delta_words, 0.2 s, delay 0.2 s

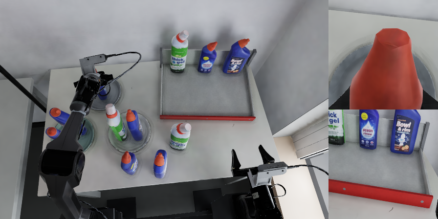R 291 806 180, -13 21 97, 99 -4 14, 94. L -279 822 482, -18 78 60, 96 2 27, 39. Camera 974, 0 92 39, 100 0 0

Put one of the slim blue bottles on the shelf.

R right 0 L right 3 up 30 away 7 tipaway 4 cw 1 close 23
